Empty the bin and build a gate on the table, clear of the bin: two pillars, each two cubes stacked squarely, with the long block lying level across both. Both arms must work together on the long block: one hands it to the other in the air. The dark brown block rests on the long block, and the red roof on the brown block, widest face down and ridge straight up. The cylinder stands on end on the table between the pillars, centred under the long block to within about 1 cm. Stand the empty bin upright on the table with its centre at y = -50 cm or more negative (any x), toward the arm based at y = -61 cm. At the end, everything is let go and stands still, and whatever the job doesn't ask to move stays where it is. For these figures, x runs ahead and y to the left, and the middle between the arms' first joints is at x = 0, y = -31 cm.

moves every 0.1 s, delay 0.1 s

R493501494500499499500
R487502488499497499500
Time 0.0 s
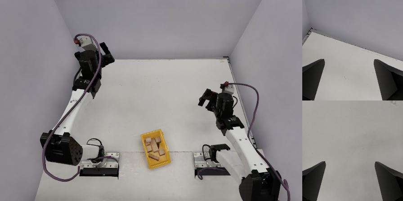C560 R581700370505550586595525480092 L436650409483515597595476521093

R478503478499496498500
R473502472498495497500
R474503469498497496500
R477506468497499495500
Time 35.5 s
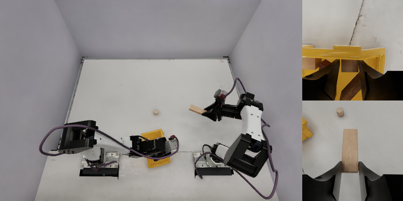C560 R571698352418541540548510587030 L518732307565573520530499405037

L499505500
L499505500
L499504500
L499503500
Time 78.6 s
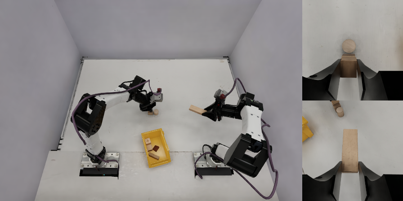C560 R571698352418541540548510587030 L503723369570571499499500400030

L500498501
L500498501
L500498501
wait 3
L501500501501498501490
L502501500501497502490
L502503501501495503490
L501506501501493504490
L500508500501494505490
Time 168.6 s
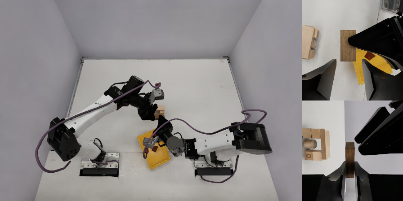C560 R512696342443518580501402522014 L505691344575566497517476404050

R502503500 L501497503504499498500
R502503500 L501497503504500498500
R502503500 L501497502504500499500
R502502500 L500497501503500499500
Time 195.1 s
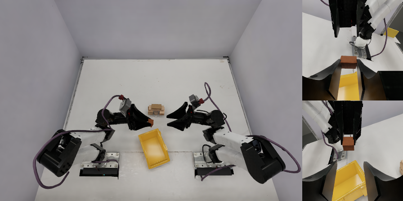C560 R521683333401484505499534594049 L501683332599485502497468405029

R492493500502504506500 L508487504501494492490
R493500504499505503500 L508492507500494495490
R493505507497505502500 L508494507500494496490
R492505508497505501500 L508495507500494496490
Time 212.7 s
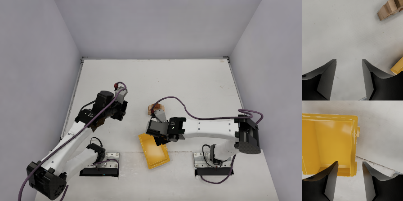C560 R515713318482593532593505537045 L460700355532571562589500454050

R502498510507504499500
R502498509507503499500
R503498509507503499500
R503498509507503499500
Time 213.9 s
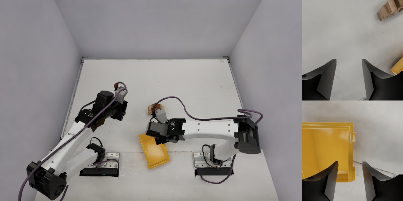C560 R515713321484591539594502534045 L460700355532571562589500454050

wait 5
R501503499499499500495
R501505499499499500495
R501511500
R498513501
R495512502
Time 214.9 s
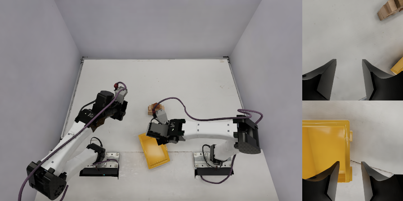C560 R517716321486591539594500534040 L460700355532571562589500454050

R492510502499500503500
R490509503499500504500
R491510503499500503500
R492511502
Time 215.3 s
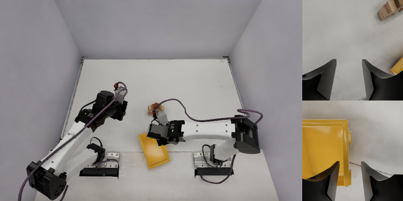C560 R517719321486591539594500534040 L460700355532571562589500454050

R492508502
R492508502499499503500
R492508502499499503500
R493506502499499503500
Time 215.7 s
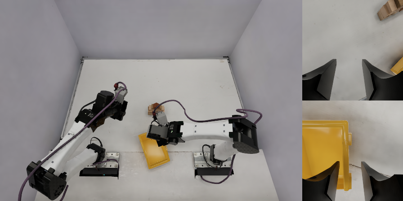C560 R517721321486591539594500534040 L460700355532571562589500454050

R493504502
R493502502
R493501502
R494502502
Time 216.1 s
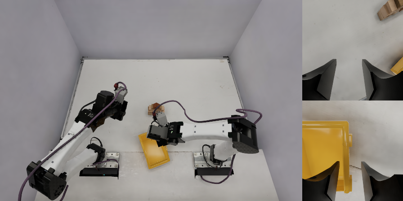C560 R517722321486591539594500534040 L460700355532571562589500454050

R495502501
R496501500
R498501500
hold
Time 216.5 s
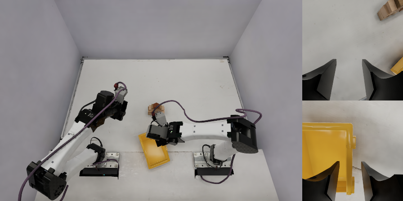C560 R516723321484591538593502535040 L460700355532571562589500454050

hold
hold
hold
R501500500500501500460
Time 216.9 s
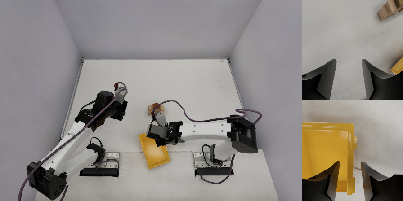C560 R515723321483591538593502536040 L460700355532571562589500454050

R500500500500501500460
R500500500500501500472
R500500500500501500489
R501500500500501500489
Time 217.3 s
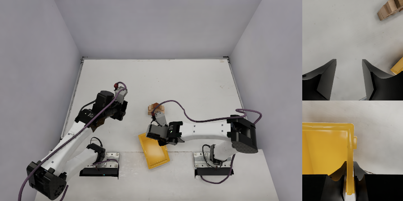C560 R515723321483591537593503536011 L460700355532571562589500454050

R501500500500500500489
R502495501
R503491501
R509484505
R515476509
R527474517
R533474521
R529479518501497502490
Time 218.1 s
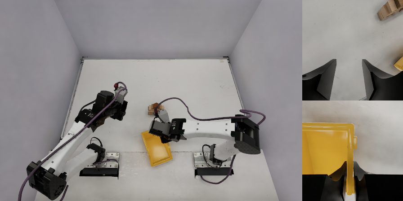C560 R520720324485592537594502533011 L460700355532571562589500454050

R534488517500496500490
R536494516499495499490
R533496515499495500490
R534494518500495501490
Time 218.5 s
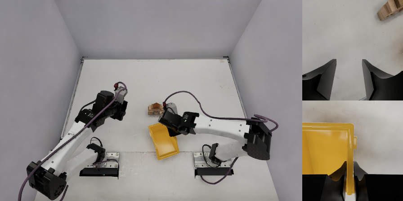C560 R531717332486592538595502531011 L460700355532571562589500454050

R532493519501494502490
R528493518501493502490
R529494520501494502490
R529494522502493502490
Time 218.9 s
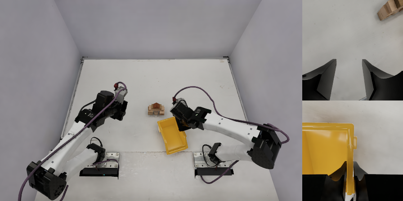C560 R543717338487592537595501530011 L460700355532571562589500454050

R526494520502493502490
R526494522502493503490
R525493524503492504490
R523494522503492504490
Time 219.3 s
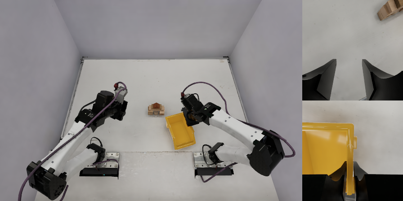C560 R554717344489593535596500529011 L460700355532571562589500454050

R525493524504492504490
R525493525505491503490
R522493525505491504490
R524493528505492503490
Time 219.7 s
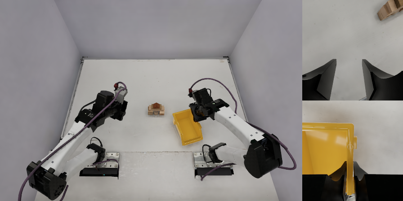C560 R565717350489593535596501529011 L460700355532571562589500454050

R525493530505491503490
R521492530505492503490
R519490533506492503490
R515489534508492504490
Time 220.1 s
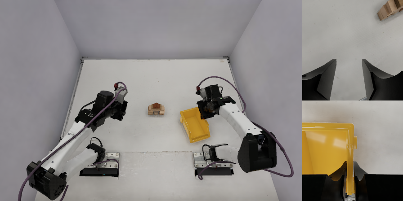C560 R576719354489594531596502529011 L460700355532571562589500454050

R512490533509492504490
R506490527508493503490
R504491525508493503490
R501492524508494503490
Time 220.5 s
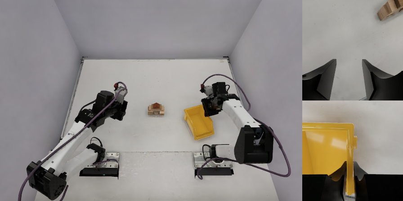C560 R582721359488594531595503530011 L460700355532571562589500454050

R502494524508495503490
R502494523508496503490
R500493521508496502490
R498494519507496502490
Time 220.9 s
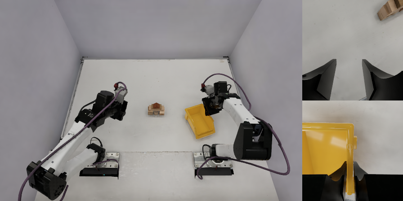C560 R584722361486594532594503533011 L460700355532571562589500454050

R498497517507497502490
R499498515506497502490
R499499513505498502490
R498500510505498501490
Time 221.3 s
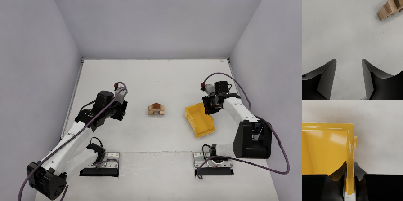C560 R584723363485593534594503534011 L460700355532571562589500454050

R498500509504498501490
R498500507503498501490
R499499506503498501490
R498499505503498501490
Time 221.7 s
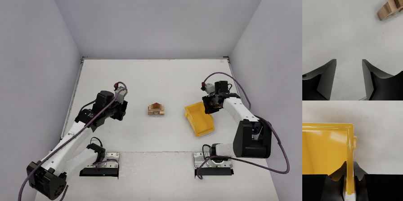C560 R584723364484592536594503534011 L460700355532571562589500454050

R498499505503498501490
R498499505502498501490
R498499504
R499499503
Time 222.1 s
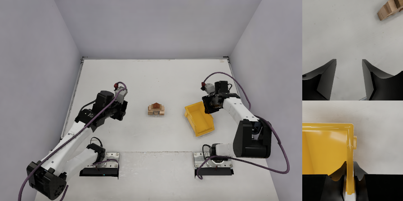C560 R584723365484592536594503535011 L460700355532571562589500454050

R499499502
hold
hold
hold
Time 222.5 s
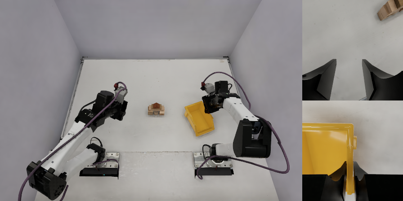C560 R584723365483591537593503536011 L460700355532571562589500454050

hold
hold
R499499501501500500529
R499499501501500500529
R499499501501500500527
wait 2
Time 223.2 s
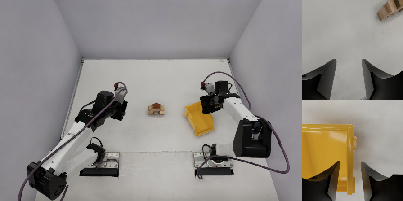C560 R583723366483591537593503536039 L460700355532571562589500454050

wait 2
R501495499
R501490499
R501478498
R500466498
R500451497
R500443495
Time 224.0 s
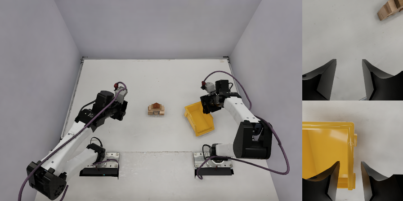C560 R583719366483591537593503536039 L460700355532571562589500454050

R501451489
R500462484496500500500
R500479484495500500500
R500488487495500500500
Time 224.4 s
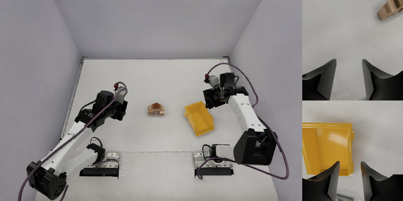C560 R583705366483590541593501536039 L460700355532571562589500454050

R500493491497500500500
R500492494
R500491497
R500491498
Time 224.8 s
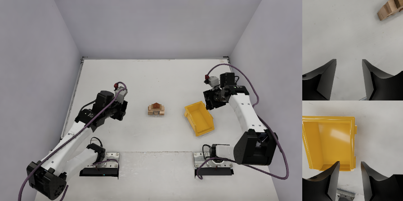C560 R583705364483591537593503536039 L460700355532571562589500454050

R500491499
R500493500
R500497500
hold
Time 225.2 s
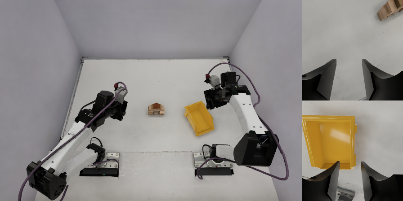C560 R583703363483591538593503536039 L460700355532571562589500454050

hold
hold
hold
hold
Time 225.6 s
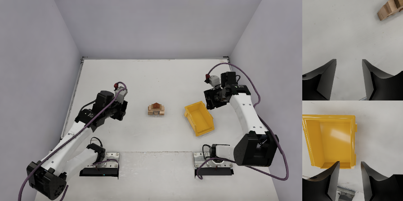C560 R583703363483591537593503536039 L460700355532571562589500454050

hold
hold
hold
hold
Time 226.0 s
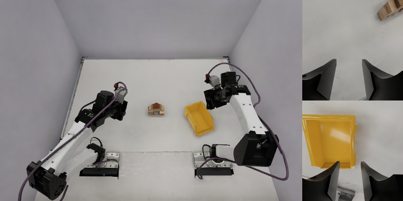C560 R583703363483591537593503536039 L460700355532571562589500454050

hold
hold
hold
hold
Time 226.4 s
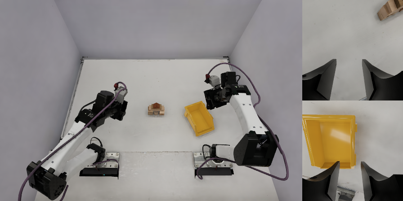C560 R583703363483591537593503536039 L460700355532571562589500454050

hold
hold
hold
hold
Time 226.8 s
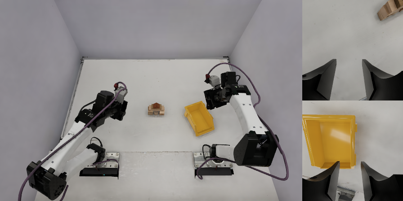C560 R583703363483591537593503536039 L460700355532571562589500454050

done
